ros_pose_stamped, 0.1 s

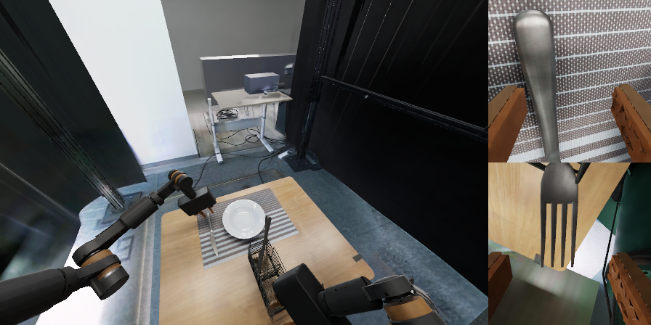R 204 -90 201, -1 47 -88, -75 -59 -30, 42. L 586 179 48, 2 -30 -95, 32 -90 30, 36. Base. Camera 145 -1 741, 77 0 -64, 0 -100 0
right_pose: {position: {x: 0.2044, y: -0.0897, z: 0.2013}, orientation: {x: -0.885, y: 0.397, z: 0.106, w: 0.218}}
right_gripper: {position: 0.0422}
left_pose: {position: {x: 0.5856, y: 0.1785, z: 0.0482}, orientation: {x: 0.975, y: 0.160, z: -0.014, w: 0.154}}
left_gripper: {position: 0.0357}
base: {forward: 0.0000, left: 0.0000, turn_left: 0.000}

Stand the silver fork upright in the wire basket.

right_pose: {position: {x: 0.2040, y: -0.0841, z: 0.1956}, orientation: {x: -0.886, y: 0.389, z: 0.112, w: 0.225}}
right_gripper: {position: 0.0411}
left_pose: {position: {x: 0.5858, y: 0.1712, z: 0.0617}, orientation: {x: 0.974, y: 0.149, z: 0.001, w: 0.171}}
left_gripper: {position: 0.0401}
base: {forward: 0.0000, left: 0.0001, turn_left: 0.000}
